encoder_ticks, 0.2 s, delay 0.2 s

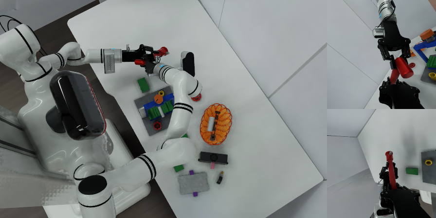R joints 73 113 -118 -45 -83 -62 -131, 324 169 192, -14 71 -69, -29 -70 -65, 22. L joints 16 -120 94 61 42 49 5, 385 196 137, 90 -42 -13, -38 -59 -71, 22. Camera 144 -314 1347, 13 24 -96, 87 -49 -1
2873,3334,710,1533,1106,1340,557,22,2226,677,3121,2739,2521,2609,2099,22

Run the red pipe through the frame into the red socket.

2872,3334,710,1533,1107,1338,555,0,2226,677,3121,2739,2520,2609,2099,37
